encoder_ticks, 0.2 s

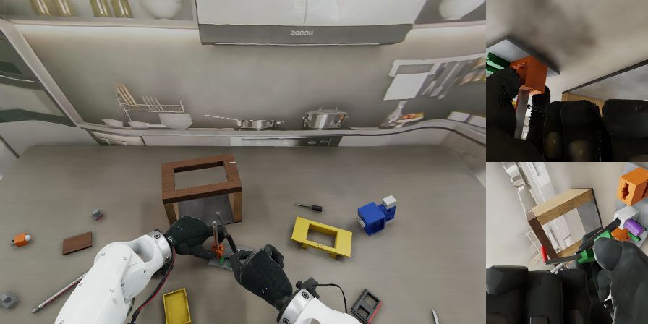R joints -101 -61 56 -106 -135 2 -11, 389 -26 112, 58 16 -80, -57 -62 -54, 12, tips -13 -137 174, -15 -162 174, -15 -132 119, 0 -126 108, 13 -127 98. L joints 86 -80 -81 -78 82 -35 -8, 461 63 35, -16 -72 -68, 98 -20 -2, 21, tips -8 139 188, -8 170 182, -9 142 118, 2 139 106, 16 129 87. Camera 96 -6 694, 72 1 -69, 3 -100 1
901,1356,2683,839,517,2071,1928,12,-13,-137,174,-15,-162,174,-15,-132,119,0,-126,108,13,-127,98,3024,1140,1123,1159,2985,1653,1958,21,-8,139,188,-8,170,182,-9,142,118,2,139,106,16,129,87

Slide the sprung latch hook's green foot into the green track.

962,1335,2626,851,444,1988,1972,0,-13,-137,174,-15,-162,174,-15,-132,119,0,-126,108,13,-127,98,3024,1140,1123,1162,2985,1652,1956,14,-8,140,187,-9,170,182,-9,142,118,2,139,106,16,129,87
